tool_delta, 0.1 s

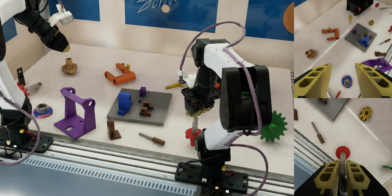R 147 637 956, -11 96 24, 90 -1 44, 11. L -280 525 1205, 60 74 30, 45 0 -89, 50. Camera 756, 0 52 85, 100 0 0

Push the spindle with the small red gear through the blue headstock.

R506500473501499501489 L500500500500500500501
